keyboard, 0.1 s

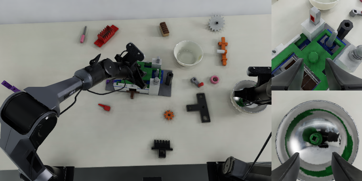R 414 733 284, 14 96 24, 99 -11 -12, 45. L 2 711 389, 52 76 39, 62 -1 -79, 31. Camera 830, -2 92 40, 100 2 0

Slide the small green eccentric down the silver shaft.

R> a1 f1 w4 k4 q7 l1 x10 L> x1
